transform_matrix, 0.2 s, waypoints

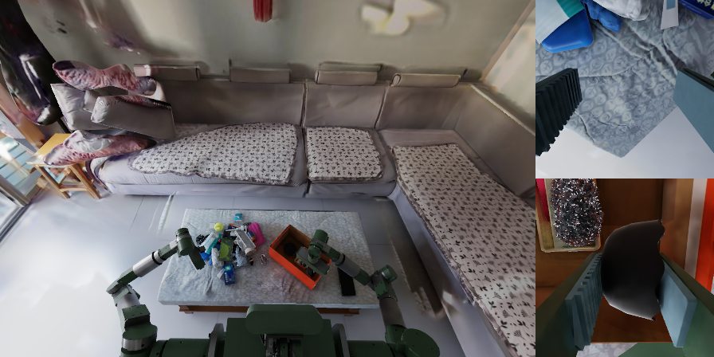R 407 -201 111, 16 -14 -98, -64 -77 0, 33. L 416 363 150, 4 -3 -100, -80 -60 -1, 68. Camera -75 43 1275, 68 -1 -73, 1 -100 2
right matrix: 0.749 -0.643 0.163 0.407 -0.628 -0.766 -0.136 -0.201 0.212 -0.001 -0.977 0.111; gripper: 0.033
left matrix: 0.597 -0.802 0.037 0.416 -0.801 -0.598 -0.026 0.363 0.043 -0.014 -0.999 0.150; gripper: 0.068

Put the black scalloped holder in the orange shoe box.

right matrix: 0.750 -0.642 0.159 0.405 -0.627 -0.767 -0.137 -0.201 0.210 0.003 -0.978 0.076; gripper: 0.027
left matrix: 0.596 -0.802 0.038 0.417 -0.802 -0.597 -0.027 0.363 0.044 -0.014 -0.999 0.150; gripper: 0.069
